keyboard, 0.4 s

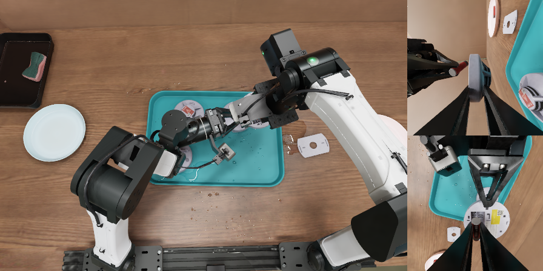R 133 627 270, -17 98 10, -34 -15 93, 13. L 89 669 284, 94 1 33, -5 99 12, 23. Camera 809, -1 94 33, 100 1 0

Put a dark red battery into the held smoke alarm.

R> f4 k1 x13 L> x23
